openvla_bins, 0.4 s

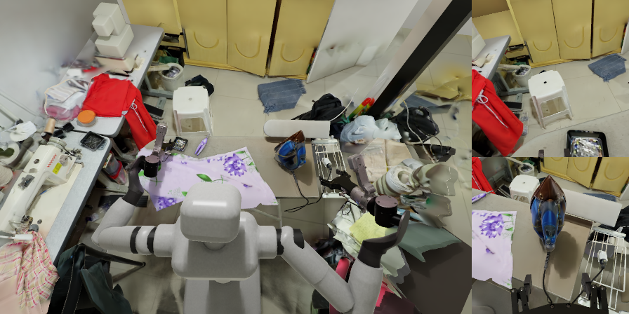R 370 73 977, -32 -36 87, 92 -33 20, 71. L -357 -83 1288, 2 -50 87, 97 22 11, 29. Camera 1327, 2 -48 -88

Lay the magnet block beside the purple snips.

128 128 128 128 128 128 255 39 128 116 134 117 74 200
